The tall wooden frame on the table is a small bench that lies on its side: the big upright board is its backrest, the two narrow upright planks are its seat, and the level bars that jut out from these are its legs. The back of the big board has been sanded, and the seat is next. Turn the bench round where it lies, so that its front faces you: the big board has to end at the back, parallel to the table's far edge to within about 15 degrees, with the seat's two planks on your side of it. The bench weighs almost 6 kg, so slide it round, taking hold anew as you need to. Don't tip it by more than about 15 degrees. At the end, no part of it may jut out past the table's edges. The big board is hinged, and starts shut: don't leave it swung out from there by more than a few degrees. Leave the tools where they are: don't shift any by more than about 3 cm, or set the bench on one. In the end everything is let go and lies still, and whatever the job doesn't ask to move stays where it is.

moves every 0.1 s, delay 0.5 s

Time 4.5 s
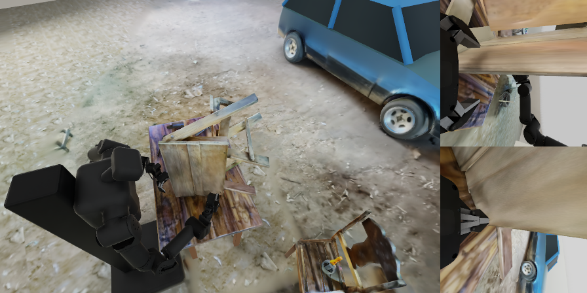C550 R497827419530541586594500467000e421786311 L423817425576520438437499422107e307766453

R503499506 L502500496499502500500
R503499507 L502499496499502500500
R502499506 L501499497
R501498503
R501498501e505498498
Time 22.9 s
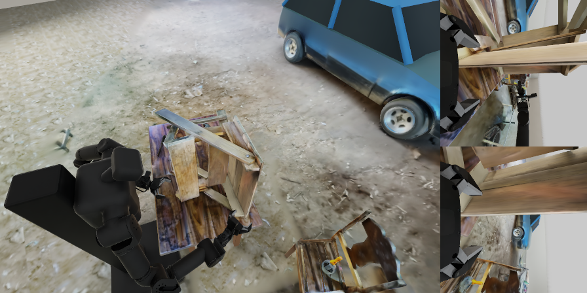C550 R539802373566523572574500432105e429776291 L422804416596521482482499402107e294755442

R493506494 L495499504
R494507496 L497500504
R496508497 L499500504
R497508498 L500500504
R497507498 L500500503
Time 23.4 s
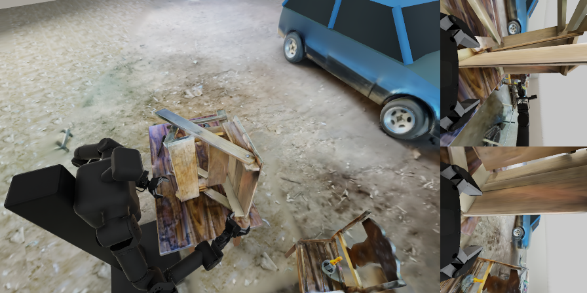C550 R536802371566523572574500432105e427776288 L419803416596521482482499402107e293752442

R497507498 L500500503
R497507498 L500500502
R498506499
R499504500
R499502500
hold
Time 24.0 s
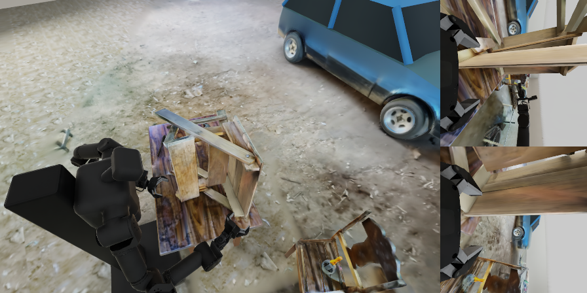C550 R535802370566523572574500432105e426776287 L418804417596521483482499402107e292751442

hold
hold
hold
hold
hold
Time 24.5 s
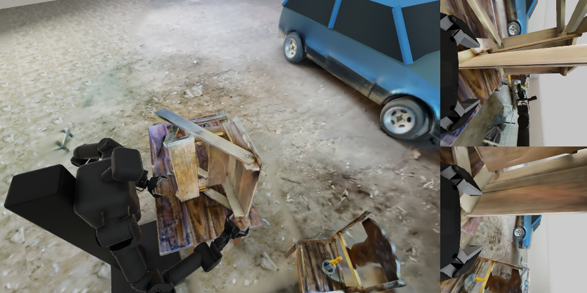C550 R535803369566524571574500432105e425776286 L418804417596521483483500402107e292751442

hold
hold
hold
hold
hold
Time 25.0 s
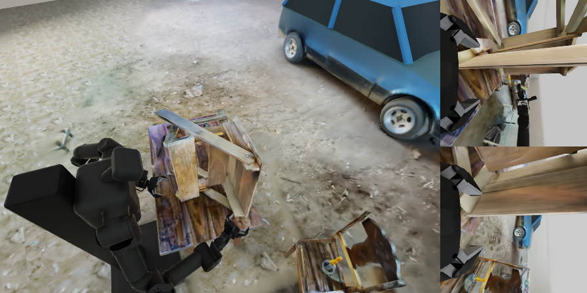C550 R535803369565524572574500432105e425776286 L418803417596521483483500402107e292751442

hold
hold
hold
hold
hold
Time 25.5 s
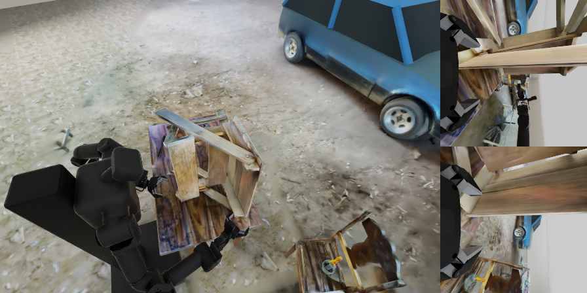C550 R535803369565524572574500433105e425776286 L418803417596521483483500402107e292751442

done
